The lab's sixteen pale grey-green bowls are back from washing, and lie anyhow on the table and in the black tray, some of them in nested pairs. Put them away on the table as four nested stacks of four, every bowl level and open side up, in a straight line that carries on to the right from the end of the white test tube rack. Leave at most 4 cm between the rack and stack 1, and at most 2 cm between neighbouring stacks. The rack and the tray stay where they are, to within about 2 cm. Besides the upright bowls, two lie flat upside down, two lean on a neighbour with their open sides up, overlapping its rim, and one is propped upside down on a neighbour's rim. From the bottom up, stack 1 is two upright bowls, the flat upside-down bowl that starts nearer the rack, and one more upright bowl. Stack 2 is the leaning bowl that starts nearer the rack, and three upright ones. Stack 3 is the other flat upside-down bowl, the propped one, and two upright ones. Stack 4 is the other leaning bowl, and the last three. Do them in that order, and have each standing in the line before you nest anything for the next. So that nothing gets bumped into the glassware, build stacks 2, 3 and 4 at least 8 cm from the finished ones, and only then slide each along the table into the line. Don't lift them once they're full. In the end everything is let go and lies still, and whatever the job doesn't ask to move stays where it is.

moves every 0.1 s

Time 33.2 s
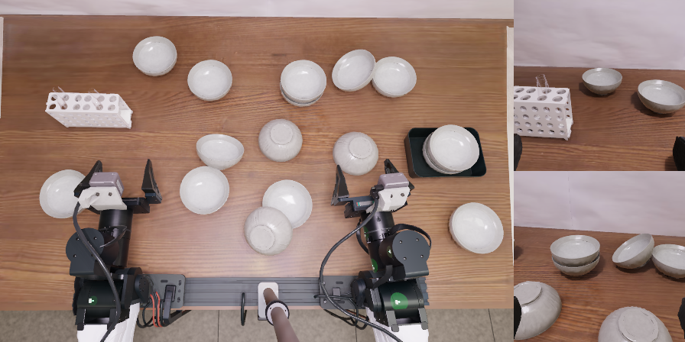C574 R555654299489508599599498511097 L437653299497507600600499503096

R493502507498499501460 L497495499494499501460
R486505514495498502460 L494490499489499502460
R477505523493497504460 L487483497483498503460
R475496529496498505481 L483477495481498504481
R475479534501499507490 L482485493478499504490
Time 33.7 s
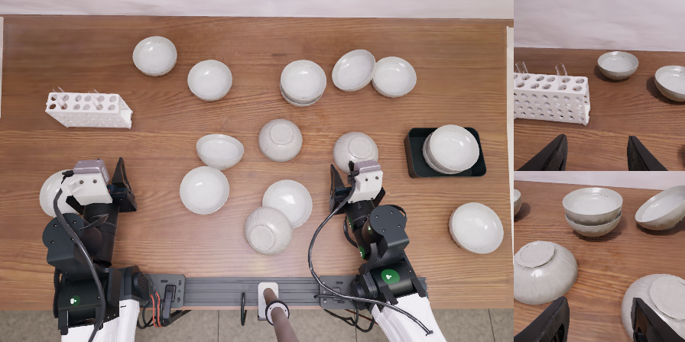C574 R547668303482532593598500518039 L431649299490525596600502510039

R474464539506500509500 L483496492475501504500
R471457542508500511500 L484510490473502504500
R469462541506499511500 L485515489473502504500
R469471539503499510500 L486518489473503504500
R469476538501499509500 L486517490474502504500
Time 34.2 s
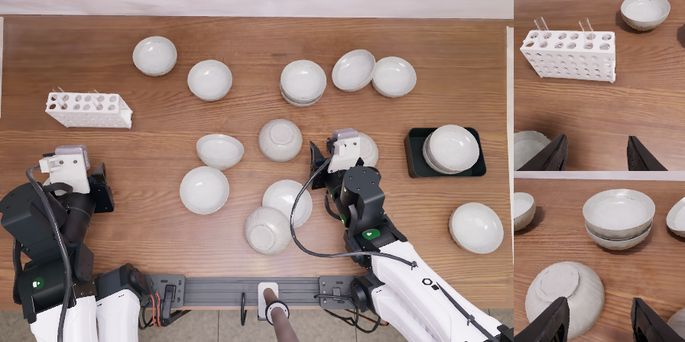C574 R536666316477538590597508521039 L422653296485556581599510512039

R467481537498499508500 L485517491474501504500
R467485536496499507500 L485517491475501505500
R467488536495498506500 L483518490475499506500
R468495534492498505500 L481518490475498506500
R467500531490498504500 L481518490475497506500
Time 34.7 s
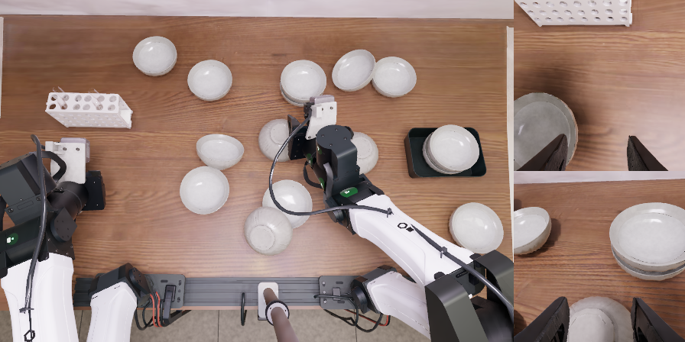C574 R524664330473544586596516522039 L416662293483580557598516508039

R465503530489497504500 L481517491475497507500
R464504529488496504500 L483518492475497507500
R465506528488496503500 L484518492476497507500
R465507527487496502500 L485518492476497507500
R464509526487496502500 L485518492475497507500
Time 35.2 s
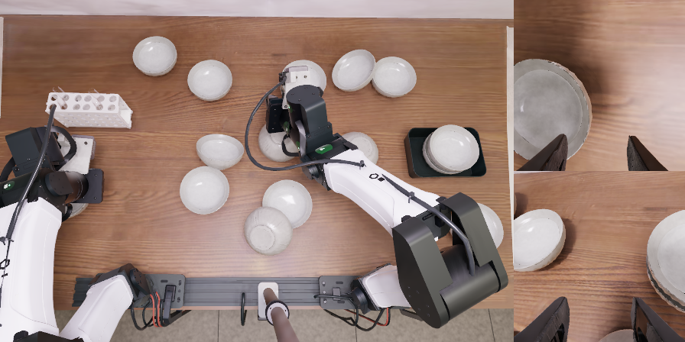C574 R512666343469554578595521523039 L411672291477594526597523504039

R464511526487496502500 L487518493475497507500
R464513525486496501500 L488518493475496507500
R465515524486496501500 L492510494483496506500
R466516523486496501500 L494502494490497505500
R476513513489497500500 L496495495496497504500
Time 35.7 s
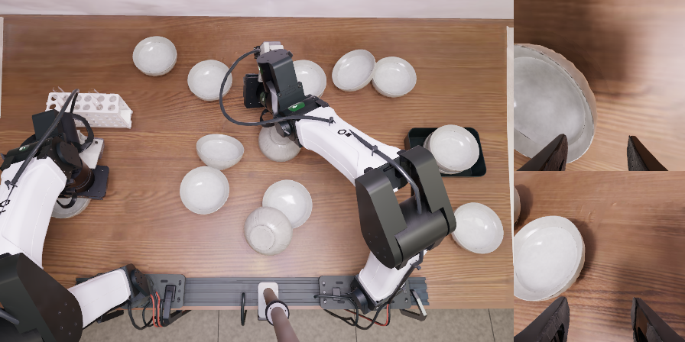C574 R499670356466564569594526522039 L408679290472596503596528500039

R479515510489498500500 L497494496498498502500
R480514508490498500500 L498494498
R478513512491498500500 L499495498
R483511507493498500500 L499496498
R486512504493498500500 L500498498
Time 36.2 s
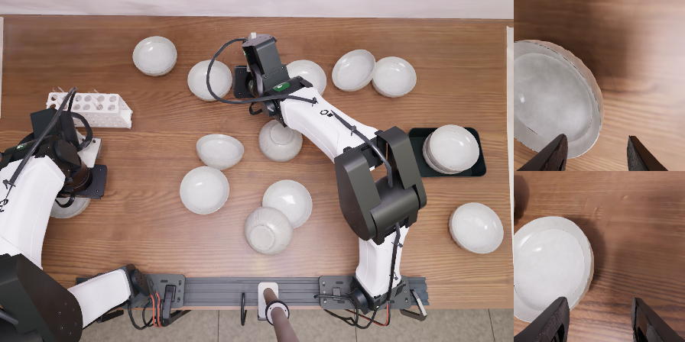C574 R494674361466571562594527521039 L407678290471596502596529501039

R488512502494498500500
R488510504495498500500
R489510503496498500500
R489509503496498500500
R488508504496498501500
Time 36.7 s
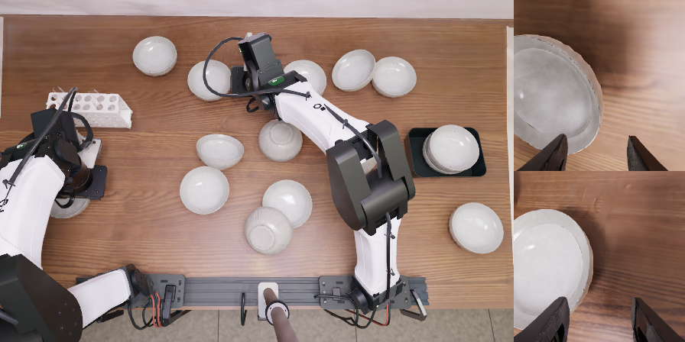C574 R492678362466574558594528520039 L407678289471596501596529501039

R488508504497498501500
R489507503497498501500
R491506501497498500500
R492503501
R493501500
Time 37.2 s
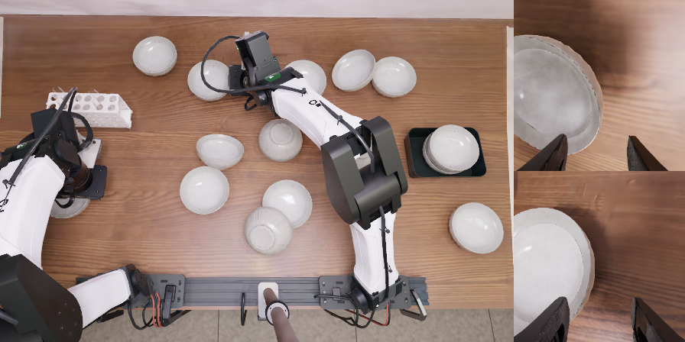C574 R491680363466576556594528520039 L407678289471596501596529501039

R493501500
R493500500
R493500501
R494500500
R495501499
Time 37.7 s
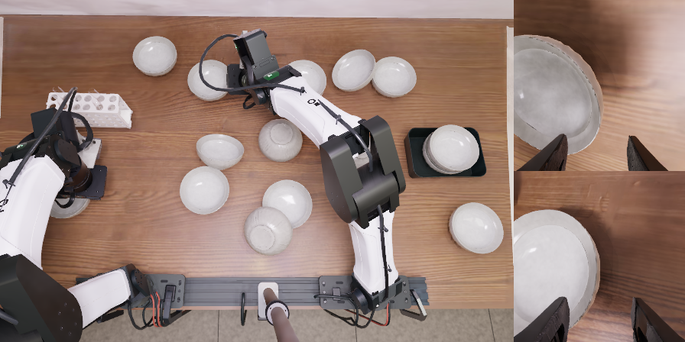C574 R490680363465576555594529521039 L407678289471596501596529501039

R498502499
hold
hold
hold
hold
R496505506
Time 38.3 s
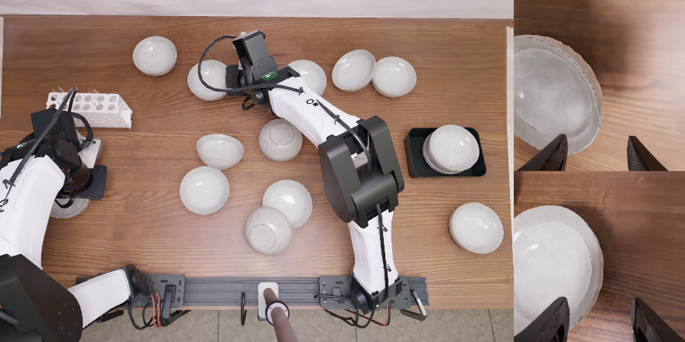C574 R489680363464576554593529521039 L407678289471596501596529501039

R493510510
R491513511
R492514508
R493510507
R493506506
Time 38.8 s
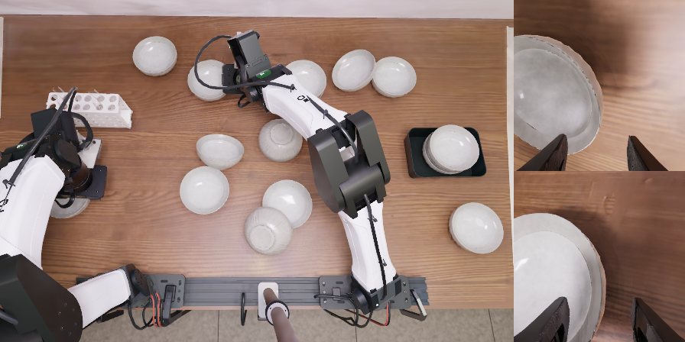C574 R486685367464576554593529521039 L407678289471596501596529501039

R495504506
R496504504
R497505504
R497506504
R497507504
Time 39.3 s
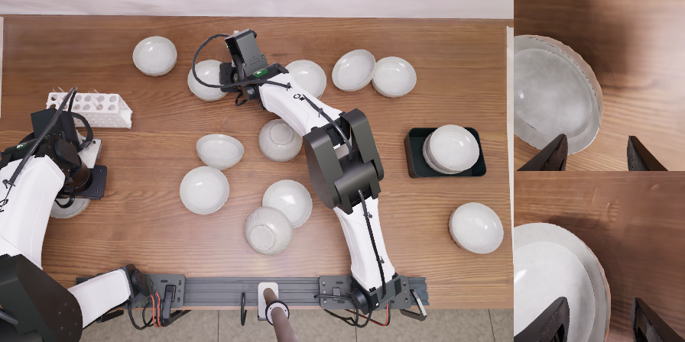C574 R485687369464576554593529521039 L407678289471596501596529501039

R498506502
R499504501
hold
hold
hold
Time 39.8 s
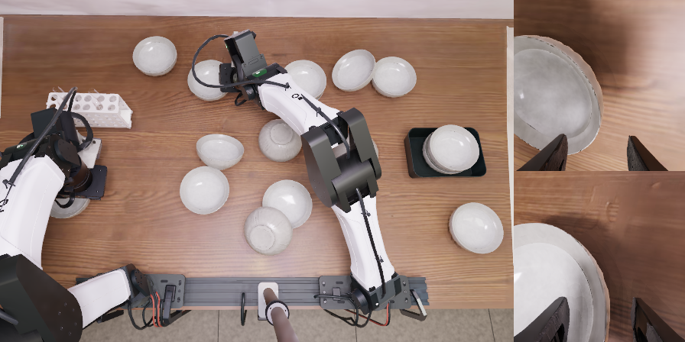C574 R485688370464576554593529521039 L407678289471596501596529501039

R499500500501501500461
R499500500501501500461
R500500500501501500484
R500500500501500500492
R501500501501500500492
R501500501501500500492
R501491501
R501481500
R496471497
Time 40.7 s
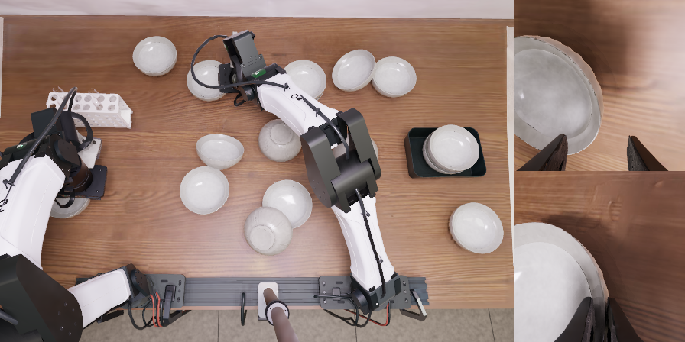C574 R484688369464576554593529521009 L407678289471596501596529501039

R492460493
R482457486
R473454482
R468454479503501503491
R466452480504502504492
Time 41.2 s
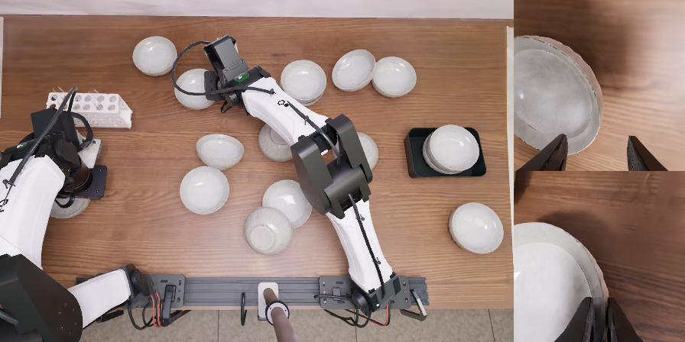C574 R475686361466579550594527522009 L407678289471596501596529501039

R468454482505502504492
R470456483506503504492
R471460484505503504492
R471462484505504504492
R480462492505503505492
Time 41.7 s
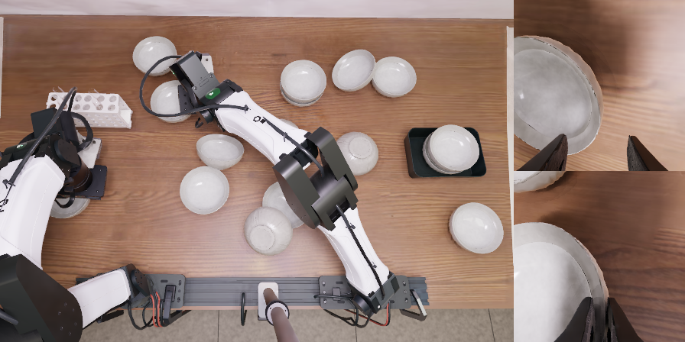C574 R462684352465579551594527523009 L407678289471596501596529501039

R482467494505503505491
R486473495504504504491
R486474496504504503492
R487474497504503503491
R488480498504502503492
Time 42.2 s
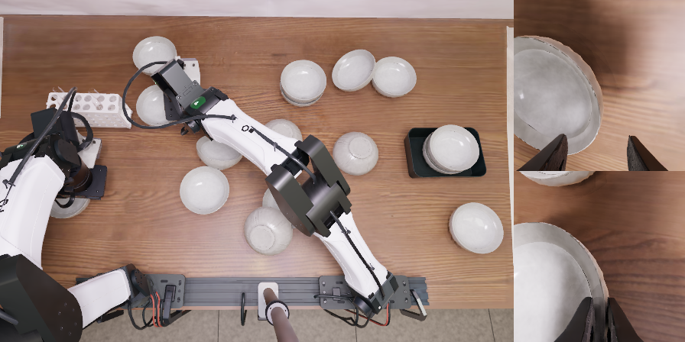C574 R455681347465577552593528522009 L407678289471596501596529501039

R492487499503502502491
R495491501503502502492
R495493501502502502491
R494494501502502502492
R493496501502502502491
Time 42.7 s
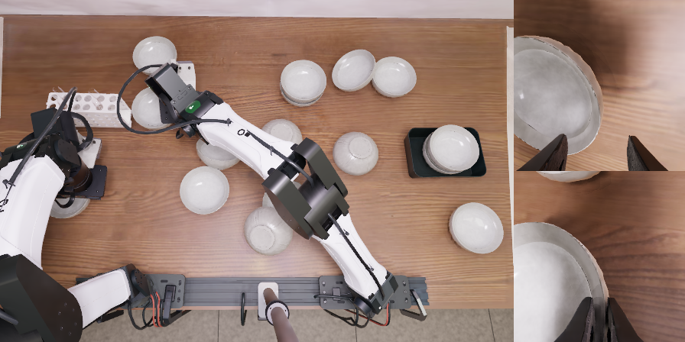C574 R453681346465577553593528521009 L407678289471596501596529501039

R493498501502502502491
R494497502503501502491
R496494503503501502491
R497493505503501502492
R499494505
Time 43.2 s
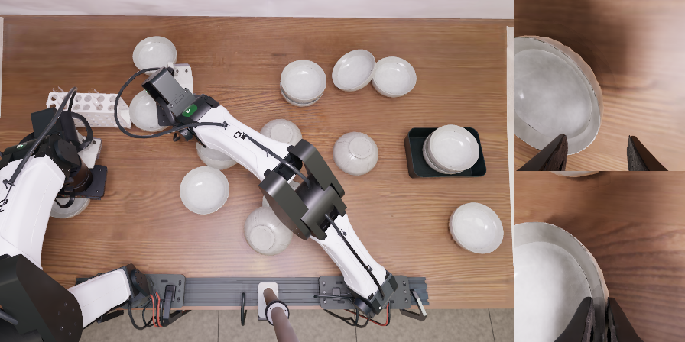C574 R451682345464577553593529522009 L407678289471596501596529501039

R500494504
R500494504
R500495504
R500496503
R500496502
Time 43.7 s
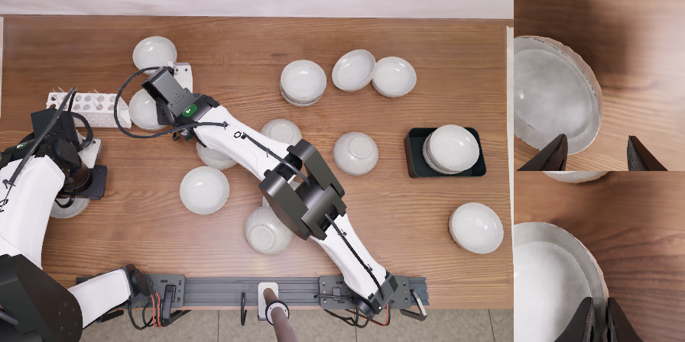C574 R451681346464576555593529522009 L407678289471596501596529501039

R500497501
R500497501
R500497501
R500497501
R500498500
R500497500
R500498501
R500498501
R500498500
R500498500
R500498501
R500498500
R500498500
R500498500
R500498500
R500498500
hold
R500503500 L497508500
R500507500 L494514500
R501510499 L493518500
R502514498 L494521496
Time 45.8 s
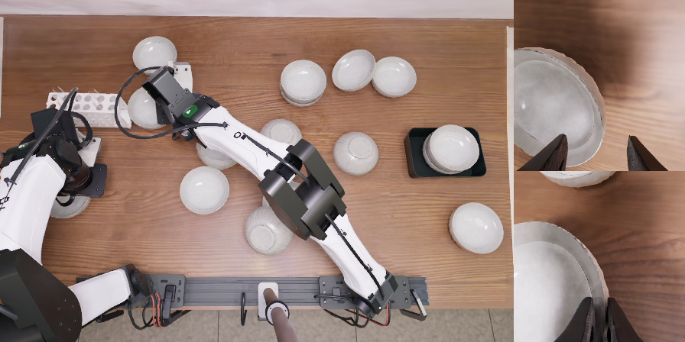C574 R451682346463575556593530522009 L406680291470595503595530501039

R502515498 L495520495
R502513498 L495518495
R501513498 L496517496
R502514498 L497514495
R502514498 L498514494
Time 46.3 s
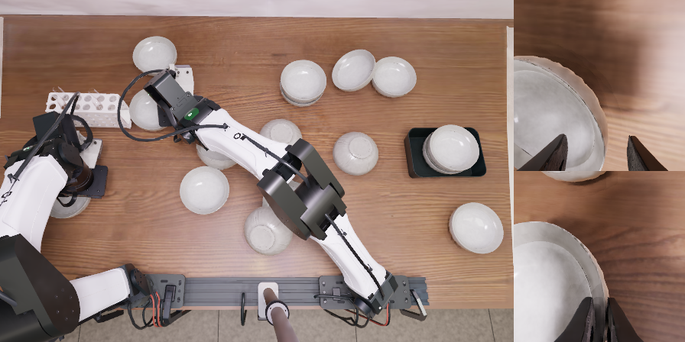C574 R451683346463574556593530522009 L405684292470595504595530500039

R502514498 L497514493
R502516498 L498516492
R502516497498500498492 L498514492
R502515497498500498492 L499511493
R502515497498500498492 L500508493
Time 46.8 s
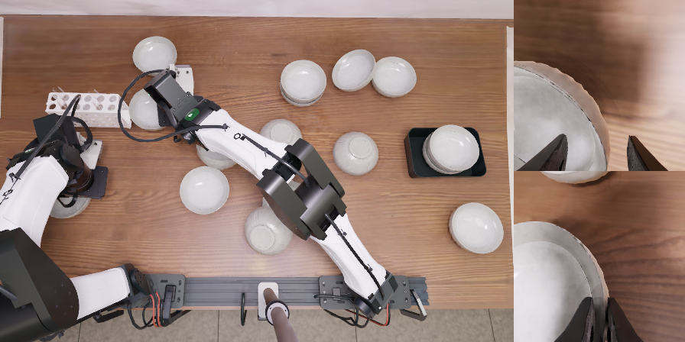C574 R451683346462574556593531522009 L404686292470595504595530500039

R503515497498500498492 L500508492
R503515497498500498492 L501508491497499499500
R503515497498500497492 L501508491497499499500
R502514498498500498492 L501507493
R502511498 L500504496
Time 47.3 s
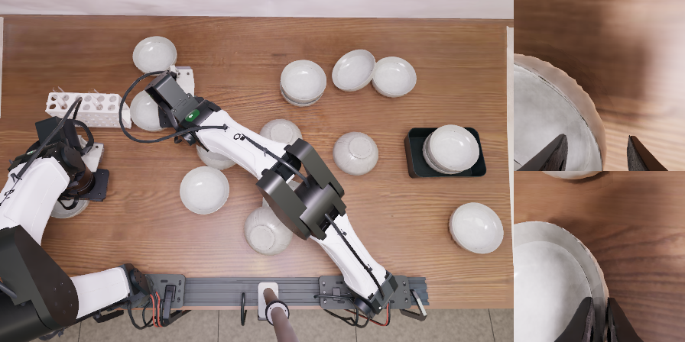C574 R451684346463574556593530522009 L404687290470595502596530500039

R501510498 L500502498
R501507499
R500503500
hold
hold
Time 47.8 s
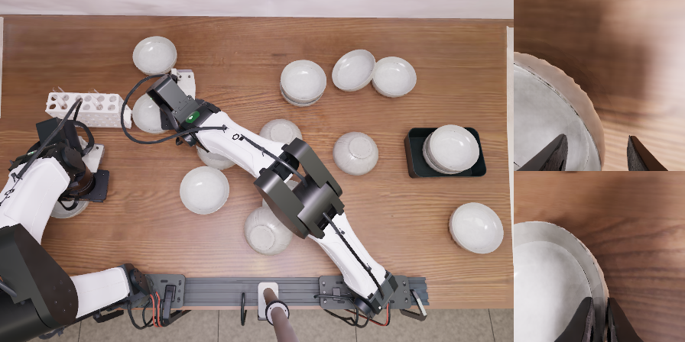C574 R451687346464575555593529521009 L404688290471596502596529500039

hold
R500498500500500500529 L499499500500500500461
R500499500500500500530 L499499500500500500461
R500499500500500500523 L500499500500500500483
L500499500500500500490
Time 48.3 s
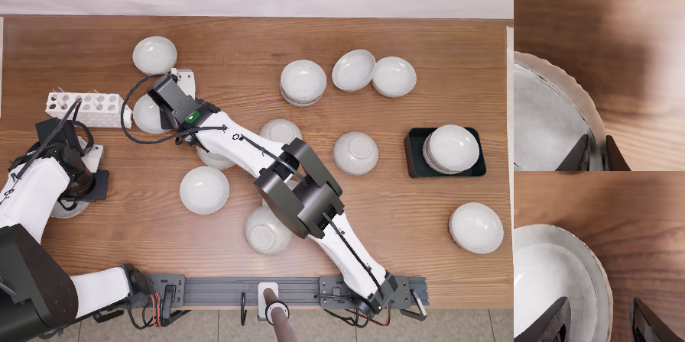C574 R451687346464575555593530521038 L404688290471596502596529501011

L500499500500500500490
L500499500500500500490
R504492494 L500489500
R508485488 L500479500
R511474483498500498500 L501465503504502503490
R512458482498500498500 L501453506508503505490
R510442485498499498500 L504447511512504507490
R511438486496499497500 L508448513511506507490
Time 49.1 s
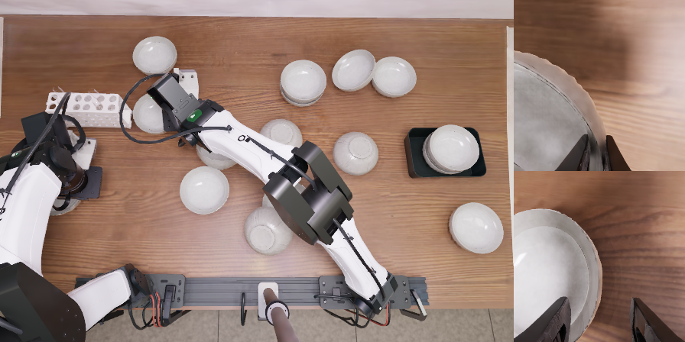C574 R455681342466578552594527520038 L405676291468594509595532500011

R514440487494498496500 L512453516510506507490
R519446485492498494500 L514455518510505507490
R528454482489498493533 L516457521510504506490
R534458480489497492533 L517457522511503505490
R541463481488497492518 L518459524511503504490
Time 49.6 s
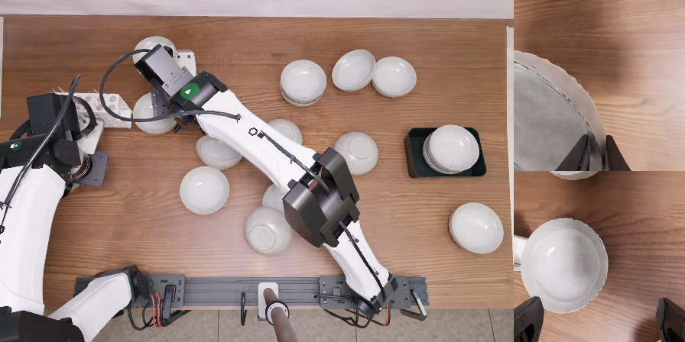C574 R459664339470584546595524518070 L413663298466591522593536494011

R545464481489497492500 L520461525510502504490
R547467481489496492500 L521464527510502503490
R548471480490496492500 L522466529509502502490
R548476480490495493500 L523472530507502501490
R549480480490495493500 L524475530505502500490
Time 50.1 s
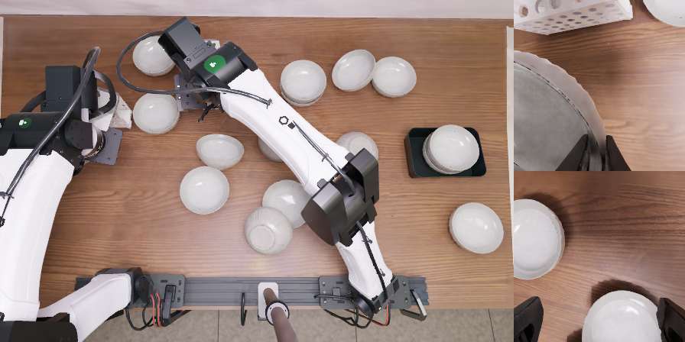C574 R474657337477590537597518516070 L422653307467589531592538490011

R549486480490495494500 L526478531504502500490
R550494479489495493500 L526479531504502500490
R549501479488495493500 L528483532502502500490
R547504480488494493500 L528486532501503499490
R546507480489494493500 L528492532499503500490
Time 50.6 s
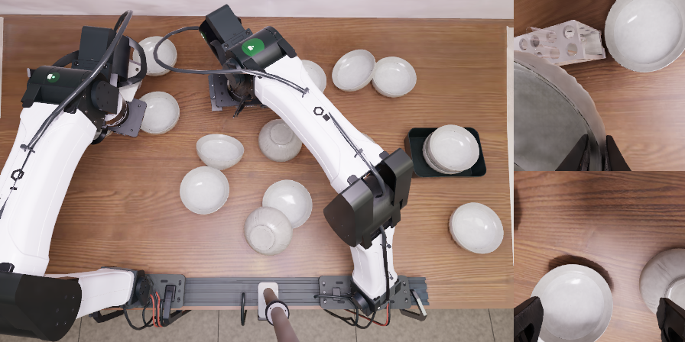C574 R494657334485595526598511515070 L435648321472590533592535483011

R544508480489494494500 L528497530497503500490
R542511480490494494500 L529504529495503500490
R540512482490494495500 L528509528494503500490
R537517483490495495500 L525517523492504500490
R534519485490495496500 L523523520491504500490
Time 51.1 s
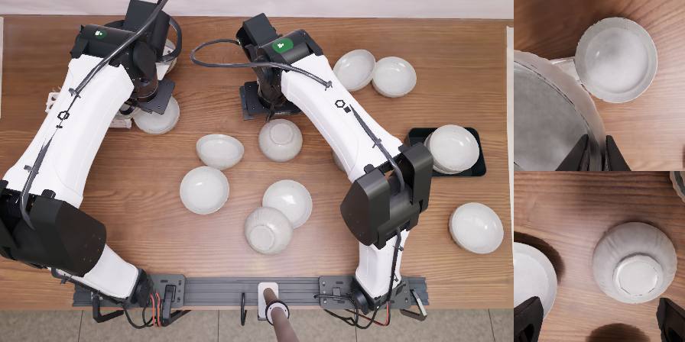C574 R508664331493599515599505516070 L445652332473592527591534474011

R522511486493495497500 L515515512494503500490
R516510488494495498500 L512516509495503500490
R512510490495495499500 L509514506496503500490
R513515490494496498500 L509515508496503500490
R511511490494496499500 L509512508497503500490
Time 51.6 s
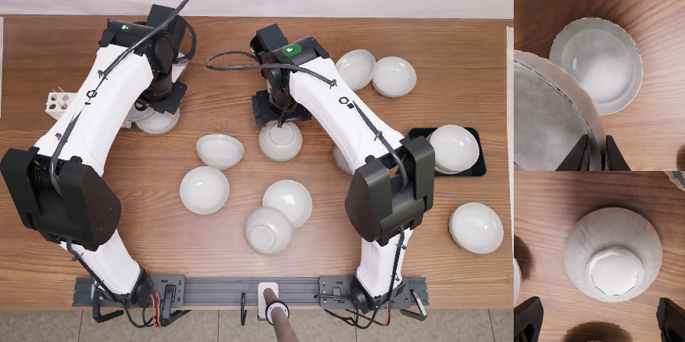C574 R515671329497600508598502518070 L448662334473595518590531469011

R509511492495497499500 L508510507498503500490
R507513491494497498500 L507507506500503500490
R506516490493497498500 L506506507500503500490
R506516490493498498500 L506507507500503500490
R506518489493498498500 L506510505499503500490
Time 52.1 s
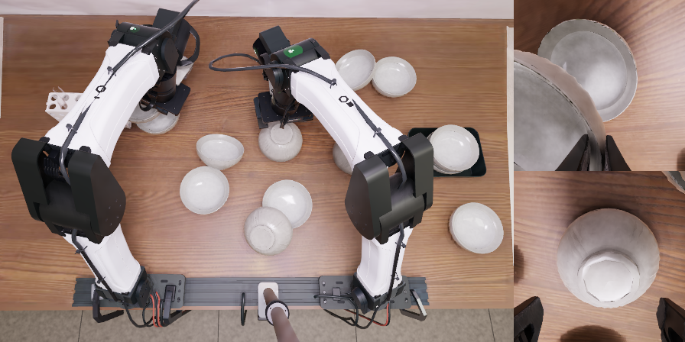C574 R517674329498600507598501519070 L449666335474595514589530465011

R507517489493498497500 L506509505499503500490
R507517490493498497500 L506509505499503500490
R506515490493498498500 L505509504499503501490
R506513490493498498500 L505507503
R506510490494498498500 L504504503
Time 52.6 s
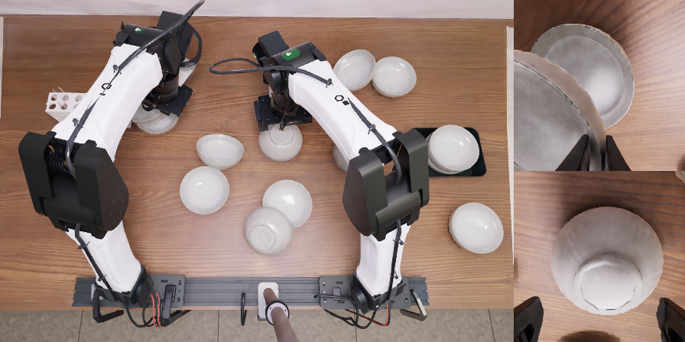C574 R517677329498600505598500519070 L449669336474596513588529463011

R506508490494498498500 L504503502
R506507490494498498500 L503502502
R506507490494498498500 L503502501
R506507490494499499500 L503503501
R505506491495499499500 L503502501
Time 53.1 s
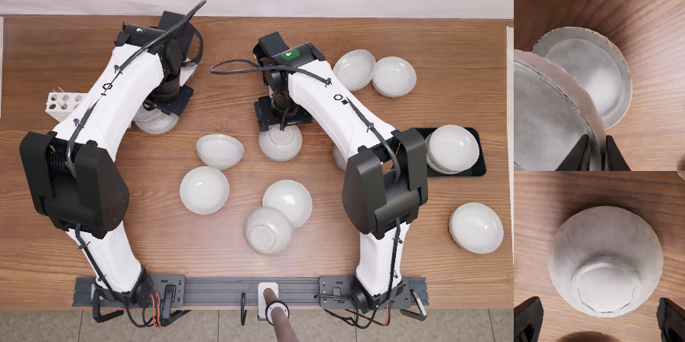C574 R517678329499600504598500520070 L450669336474596514588529463011

R504504491496499499500 L502502501
R502502493497499499500
R501501495
R500500497
hold
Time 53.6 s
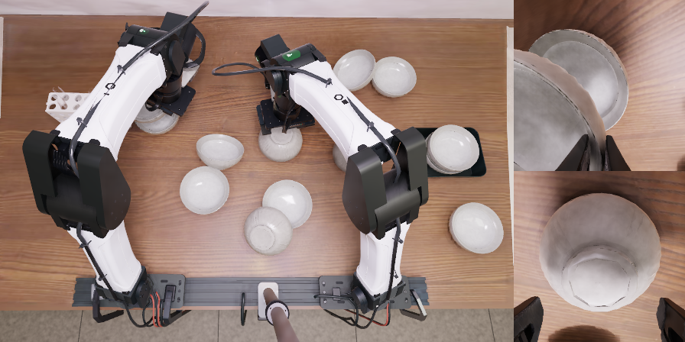C574 R519679327501600501598499521070 L451670336474596513588529462011

hold
hold
hold
R499505500 L500509501
R500509499 L502517502
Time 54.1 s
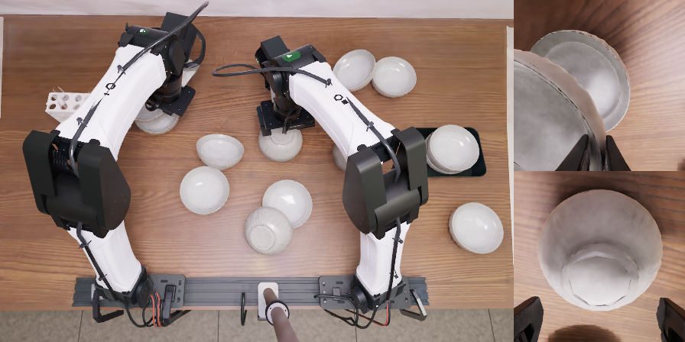C574 R519680326501600500598499521070 L450670336473595514588530462011

R499511500 L502521502
R498509503 L503521502
R497507506503501502500 L503517503
R497506506503501502500 L503513503
R497505506503501501500 L502511503
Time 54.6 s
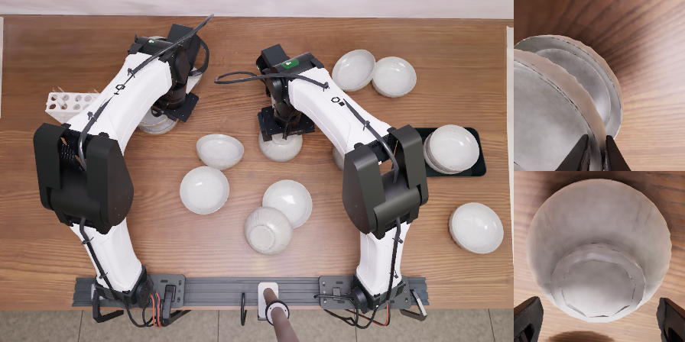C574 R519684325501600498598499521070 L451677336473595513587530461010

R497504505 L502509502
R497504505 L501509501
R498505505 L501510501
R499505506 L501511500
R499505506 L501509500
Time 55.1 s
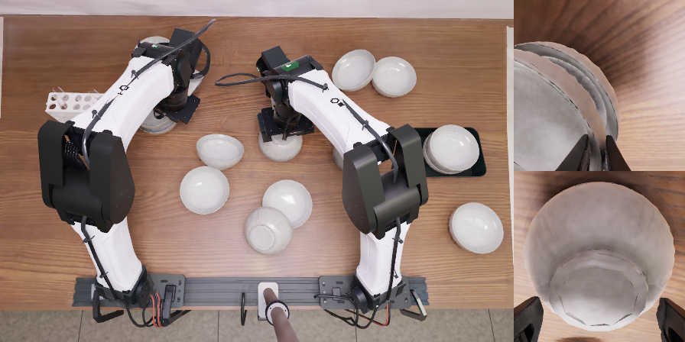C574 R519685325501600499598500521070 L451680337473595514587530462010

R499504505 L501505500
R498503504 L501502500
R499502504
R499502504
R499502504
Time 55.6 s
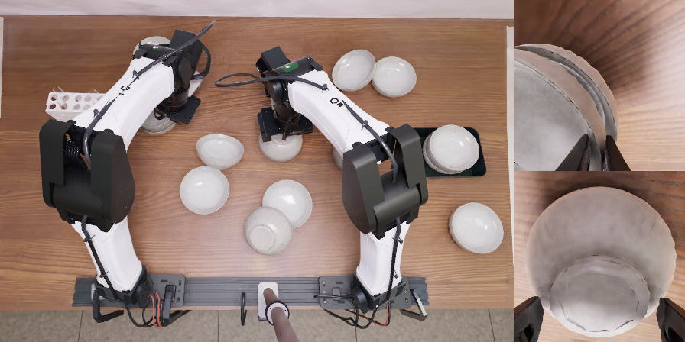C574 R519685326500600500598500521070 L451681337473595514587530462010

R500502503
hold
hold
hold
hold
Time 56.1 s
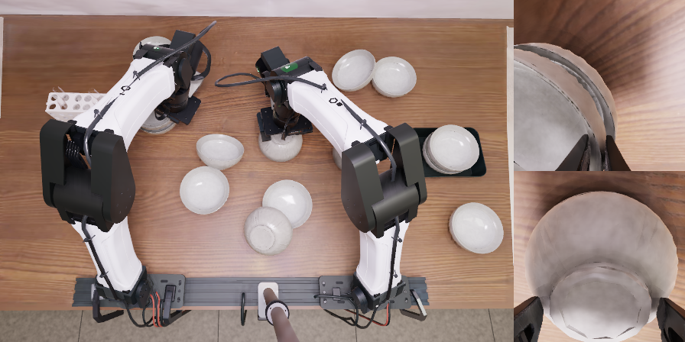C574 R519686326500600501598500520070 L451682337473595514587530462010

hold
R500499500500500500491 L500500500500500500528
R500499500500500500491 L500500500500500500528
R500499500500500500495 L500500500500500500522
hold
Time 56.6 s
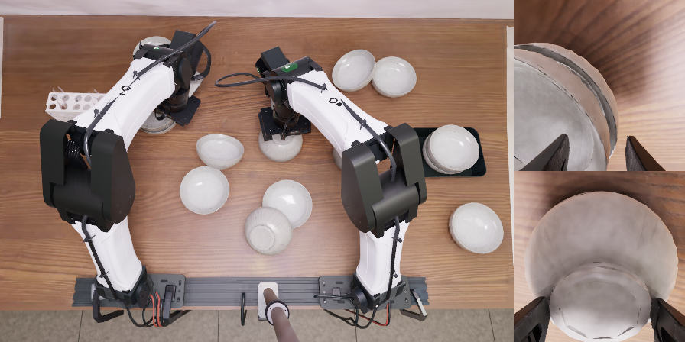C574 R519686326500600501598500520063 L451682337473595514587530462037

hold
hold
R500499500500499500491
R500499500500500500491
R500499500500500500493
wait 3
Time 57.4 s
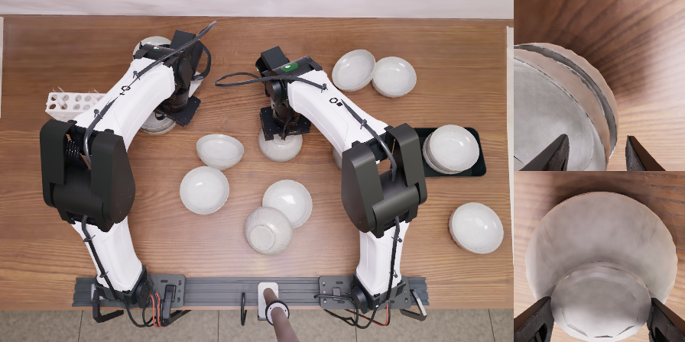C574 R519686326500600501598500520057 L451682337473595514587531462037

R500500500500499500460
hold
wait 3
R500492499 L503491498
R500485499 L506481497
R499477499500500505490 L508469497500499495500
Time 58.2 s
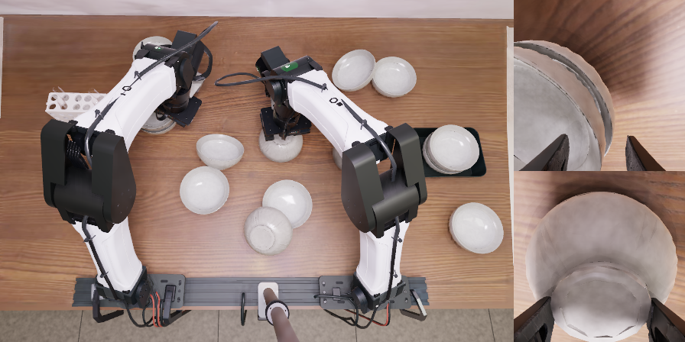C574 R519685326500600500598500520057 L452681336473595513587530461037

R498470501502501510490 L509458498502498491500
R495468502504501517490 L507452499503497484500
R494464503506502523490 L506449497504496479500
R490464503507501527490 L505446498505495475500
R486467504508501529490 L505446498505496473500
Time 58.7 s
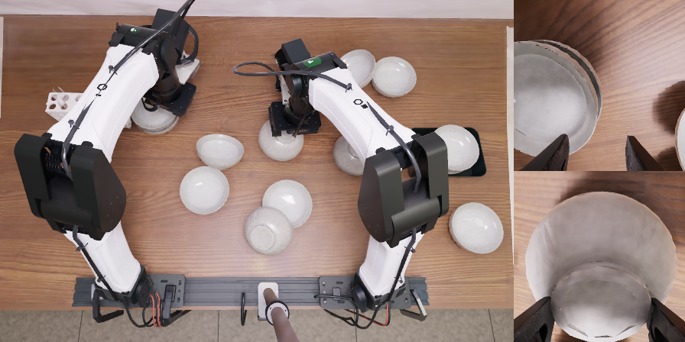C574 R520680325486599500598514515056 L455670336489599513593515465037

R481470506508500530490 L509448498505498471500
R479471506509500531490 L512450497505499471500
R478469508510499532490 L514450497505500470500
R478466509511500532490 L515448498506501470500
R477464510511500533490 L517447498507502470500
